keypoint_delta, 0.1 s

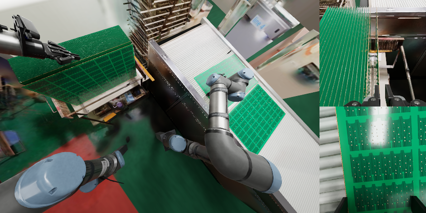R 573 673 314, 3 100 3, 87 -4 49, 88. L -375 465 374, 59 69 42, 59 -2 -80, 12. Camera 674, 16 96 25, 99 -16 0

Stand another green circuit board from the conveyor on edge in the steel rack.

R504500503504500502496500498 L500500500497500504503500496
